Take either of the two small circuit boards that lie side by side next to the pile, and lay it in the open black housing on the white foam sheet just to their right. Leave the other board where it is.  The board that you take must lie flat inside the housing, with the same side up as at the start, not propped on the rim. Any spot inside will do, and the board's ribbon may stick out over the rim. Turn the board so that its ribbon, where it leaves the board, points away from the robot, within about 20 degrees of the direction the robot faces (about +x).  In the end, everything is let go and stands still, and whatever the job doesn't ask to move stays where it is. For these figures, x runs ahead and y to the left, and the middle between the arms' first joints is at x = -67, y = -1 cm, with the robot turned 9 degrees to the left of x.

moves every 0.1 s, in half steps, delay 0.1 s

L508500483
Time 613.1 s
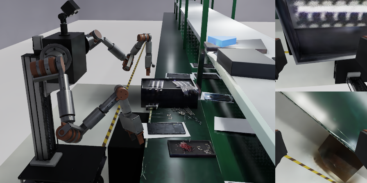C520 R499696583531595496553479418072e424672554 L521669804500600499489499401072e484646847

R503498506 L518502464
R503498506 L530502439e530466483
L540500421500500498500e537456474
L549500408501502494500
L555500390499502494500
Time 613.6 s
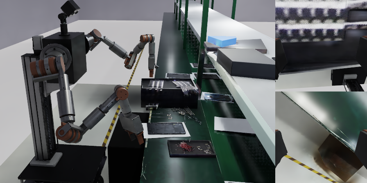C520 R499696583531595496553479418072e424672554 L530669788502600499489499401072e491640839

L554500386499502494500
L556498385499502492500e531464412
L554504386499502492500e525464411
L554508388501502490500
L550520388501502490500
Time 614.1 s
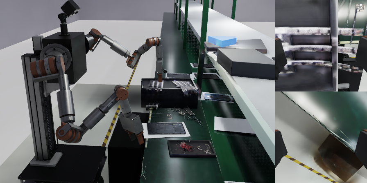C520 R499696583531595496553479418072e424672554 L545669757509600499488500401072e498632814

L548530388499502492500
L541552397499502494500
L534568404501502494500
L524590421
L515604434500500498500
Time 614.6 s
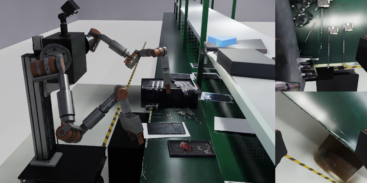C520 R499696583531595496553479418072e424672554 L556684729515599498487500401072e497628791

L507598455
L505590475
L503572486
L499556494
L500540498
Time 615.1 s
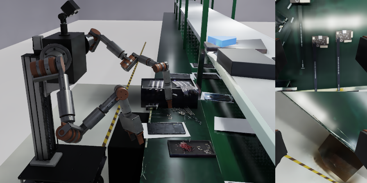C520 R499696583531595496553479418072e424672554 L558705722515599497488499401072e492630780

L498528500
L500520502
L502512502
L502506502
L500504500
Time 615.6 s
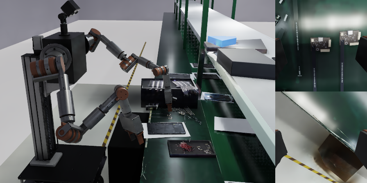C520 R499696583531595496553479418072e424672554 L558709722515599498488500401072e491631778

L500504500
L502504502
L502504502
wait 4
L500512502502502500472
L500524502502502500472
L500536500500502500491
L500542500
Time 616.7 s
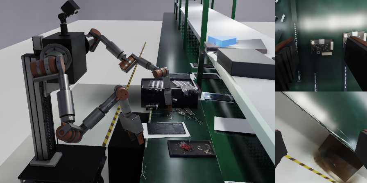C520 R499696583531595496553479418072e424672554 L558713722516599498486500401047e491631777

L498534502
L498524502
L498516500
L498510502e500502502
L500506500
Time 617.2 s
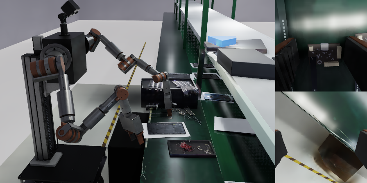C520 R499696583531595496553479418072e424672554 L558721722516599498486500401046e489631773

L502504500
hold
Le503506510
Le503508512
Le503508512
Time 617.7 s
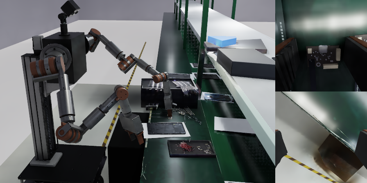C520 R499696583531595496553479418072e424672554 L558721722516599498485501401045e489631772

L500500500500500498495e501510510
L500500500500500498495e501510510
L498502502500500500492
L498500500500500500492
L500500500500500500492
L500500500500500500492
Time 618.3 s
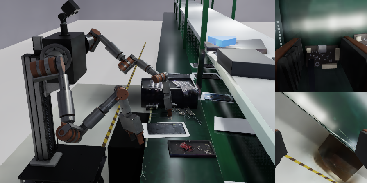C520 R499696583531595496553479418072e424672554 L558721722517599498485500401036e489632773

L500500500500500500492
L500500500500500500495
L498500500500500500495
L498500500500500500506
hold
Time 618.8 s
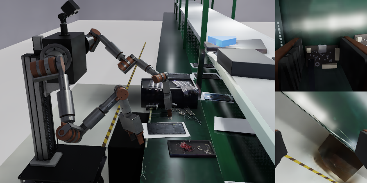C520 R499696583531595496553479418072e424672554 L558721722517599498485500401035e489631773

hold
hold
L498486498
L498472496
L488458485498500498500
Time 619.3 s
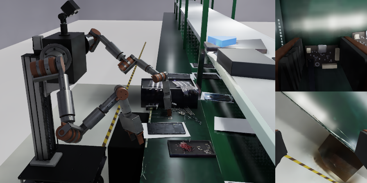C520 R499696583531595496553479418072e424672554 L557719721516599498485500401035e489633775

L477444472496500498500
L461446452494518497500
L449448433491534493500
L448462431497566490500
L451478435507594487500
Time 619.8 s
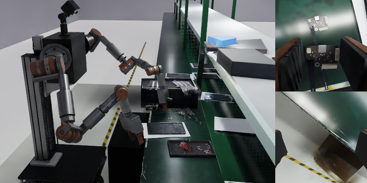C520 R499696583531595496553479418072e424672554 L548706709519598490464497407035e490637780

L456486444510598485500
L462488448510598483500e488510485
L467492453512596481500e486512481
L465496453514596482500
L467498457516598480500
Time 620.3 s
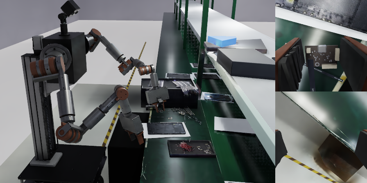C520 R499696583531595496553479418072e424672554 L537703695520596482404515476035e489638778

L471498457516596480500e485504475
L474502461518596480500e479510468
L469504457516596480500
L472508461518596480500
L474508463520594478500
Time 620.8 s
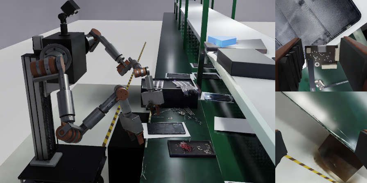C520 R499696583531595496553479418072e424672554 L529704684519596479432528567035e486636771

L476510462520594478500e476502462
L478516464520596478500e470510459
L478520464514578484500
L485524475513560489500
L495522488509536491500
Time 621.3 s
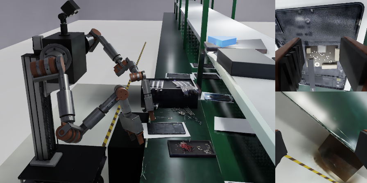C520 R499696583531595496553479418072e424672554 L523709674519596479517518597035e481635762

L499518494504516496500e476522482
L500512498502506500500e479522488
L494506497
hold
hold
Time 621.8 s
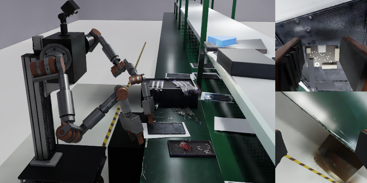C520 R499696583531595496553479418072e424672554 L523712673519596479524516596035e477637759

hold
L500506500
L500514500
L500522500
L500526500e485516496
L498520500e490514497
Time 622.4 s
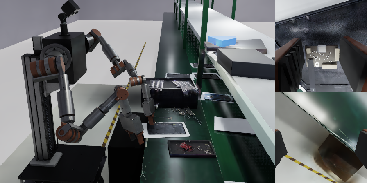C520 R499696583531595496553479418072e424672554 L523715673519596480524516596035e477637758

L498514498
L500508500
Le496508502
Le496510502
hold
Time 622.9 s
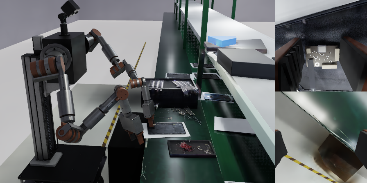C520 R499696583531595496553479418072e424672554 L523718673519596479524516596035e476638758

hold
hold
L500502500500500498514
L500502500500500498514
hold
hold
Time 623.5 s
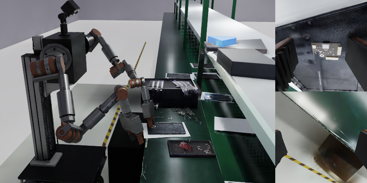C520 R499696583531595496553479418072e424672554 L522717672520596479525516596049e476638758

hold
hold
L498492502
L496484502
L493466507
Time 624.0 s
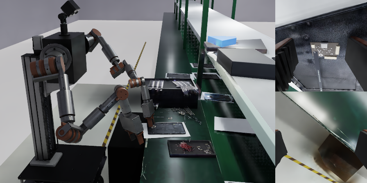C520 R499696583531595496553479418072e424672554 L522716673520596479524516596049e476639759

L491450511e506518521
L489440513e506518521
L485434512
L489446509
L495464507
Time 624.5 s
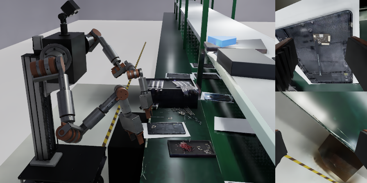C520 R499696583531595496553479418072e424672554 L519701676520596479525516596049e479641764

L498482502
L500494500
hold
hold
hold
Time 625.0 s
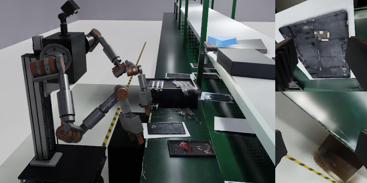C520 R499696583531595496553479418072e424672554 L518699677520596479525516596049e480640765

hold
hold
hold
hold
hold
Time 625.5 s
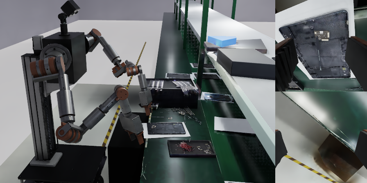C520 R499696583531595496553479418072e424672554 L518698677520596479525516596049e480640765

hold
hold
hold
hold
hold
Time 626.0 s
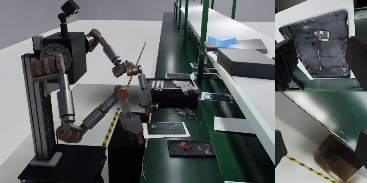C520 R499696583531595496553479418072e424672554 L518698677520596479525516596049e480640765

done
